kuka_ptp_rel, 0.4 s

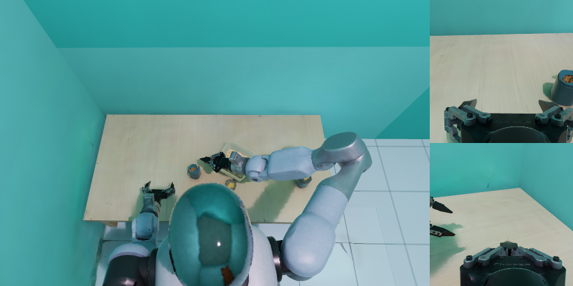R joints 24 49 -102 101 71 15 11, 473 24 172, 44 75 -50, 88 -48 5, 1. L joints 87 -80 -31 -115 -5 30 4, 413 222 95, 79 -9 -60, -14 -99 -2, 104. Camera -42 -8 1335, 45 -3 -89, -10 -100 -2

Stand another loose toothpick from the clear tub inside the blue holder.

R: PTP_REL {A1 -13.10, A2 6.46, A3 3.94, A4 -7.86, A5 -6.82, A6 16.30, A7 9.29}
R: GRIP(0.0)
